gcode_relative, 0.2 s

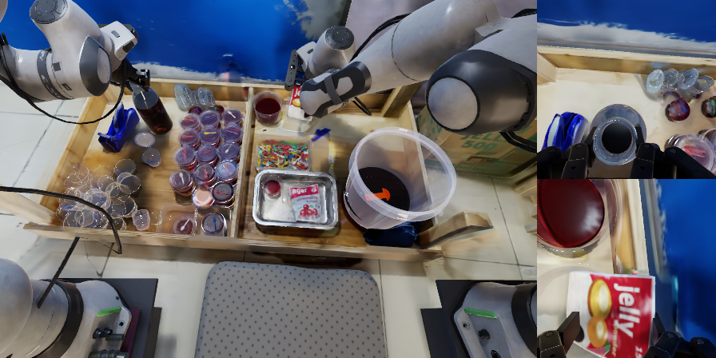R 714 -81 76, 35 10 -93, 92 -21 33, 75. L 637 451 197, 38 -1 -93, 1 -100 1, 40. Camera 7 51 830, 45 0 -90, 0 -100 0

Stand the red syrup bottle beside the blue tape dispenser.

T1 G91 G1 X-13.3 Y3.1 Z4.8 A1.3 B5.3 C0.0 S56.1
T2 G91 G1 X0.4 Y0.1 Z-0.1 A-0.1 B0.0 C-0.1 S72.1
